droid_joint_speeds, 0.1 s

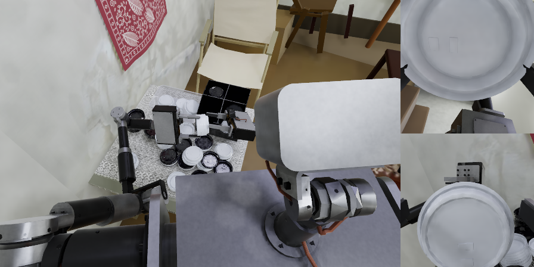R joints 118 -100 -90 -53 96 81 -79, 503 37 224, 9 97 22, 93 0 -38, 81. L joints -114 -107 74 -74 -75 111 -27, 484 92 209, -21 -97 9, 38 0 92, 78. Camera -70 126 965, 57 -5 -82, -8 -100 0

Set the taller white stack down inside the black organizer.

[0.00, 0.06, -0.32, 0.04, 0.29, -0.20, -0.06, 0.00, 0.00, 0.00, 0.00, 0.00, 0.00, 0.01, 0.00, 0.12]
